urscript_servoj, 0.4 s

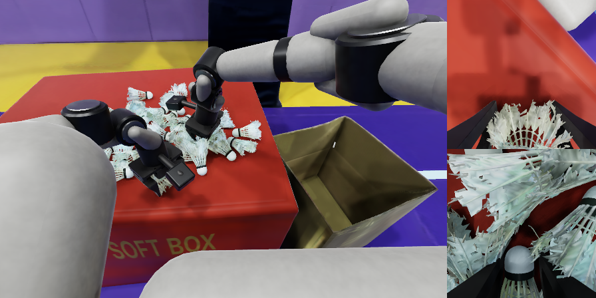R joints -79 -8 -85 -52 70 52 -18, 530 116 445, 12 22 -97, 90 -43 1, 34. L joints -21 83 -30 -140 -16 -4 -79, 371 189 443, -11 -10 -99, -72 69 1, 51. Torso joints 162. Base. Camera 61 59 890, 69 -2 -72, -2 -100 0
servoj([-1.3756, -0.1433, -1.4880, -0.9141, 1.2277, 0.9133, -0.3181]) # right
rq_move(160) # right
servoj([-0.3704, 1.4487, -0.5309, -2.4362, -0.2816, -0.0615, -1.3817]) # left
rq_move(110) # left
set_torso([0.162])
set_base([0.000, 0.000, 0.0000])

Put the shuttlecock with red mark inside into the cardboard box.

servoj([-1.3698, -0.1463, -1.4908, -0.9147, 1.2263, 0.9068, -0.3160]) # right
rq_move(158) # right
servoj([-0.3691, 1.4476, -0.5173, -2.4362, -0.2827, -0.0609, -1.3817]) # left
rq_move(109) # left
set_base([0.000, 0.000, -0.0001])
